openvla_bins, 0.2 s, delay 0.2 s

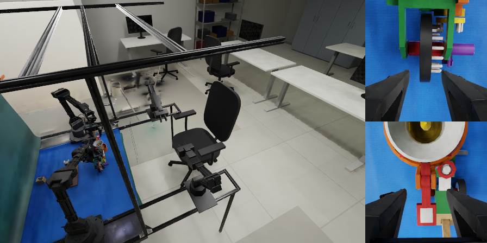R -684 121 1433, 10 90 43, -92 25 -29, 39. L -633 286 1304, -10 60 79, 92 -25 30, 31. Camera 1182, 0 -77 -63

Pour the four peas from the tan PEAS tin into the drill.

128 128 128 128 128 128 154 121 136 112 118 136 122 124
